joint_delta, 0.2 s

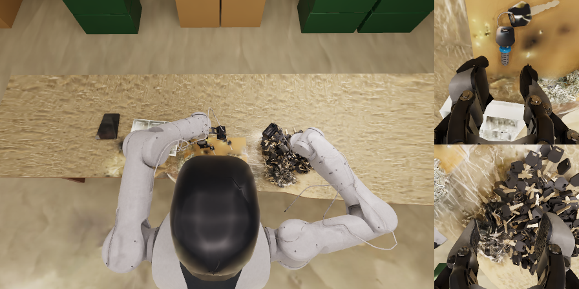R joints -16 -13 18 -111 -11 -14 66, 410 -300 152, 26 26 -93, 75 -66 3, 68. L joints -28 -97 64 -72 -20 -27 -32, 459 66 62, 4 0 -100, -99 -9 -4, 34. Camera 68 -20 1160, 33 1 -94, 0 -100 -1

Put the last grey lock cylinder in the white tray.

R500500500500500500500499 L514506480516513489481501
